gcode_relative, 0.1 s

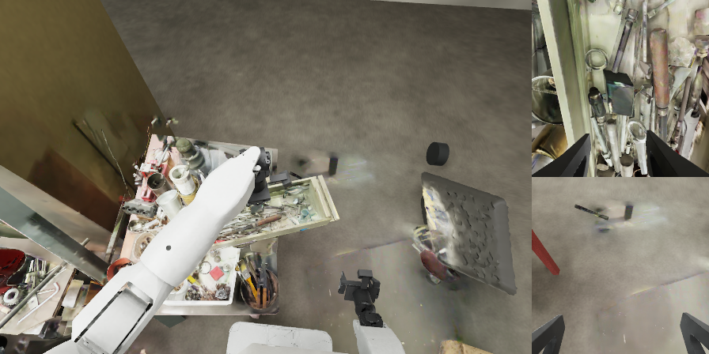R 368 -247 21, 81 -2 -59, 0 -100 4, 89. L 509 133 322, 0 1 -100, -95 -31 -1, 42. Base. Head 6 59. Camera 155 64 1059, 51 5 -86, 10 -100 -1

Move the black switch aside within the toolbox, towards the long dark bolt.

T2 G91 G1 X-1.2 Y-2.8 Z-6.5 A-0.1 B0.1 C-0.2 S42.4
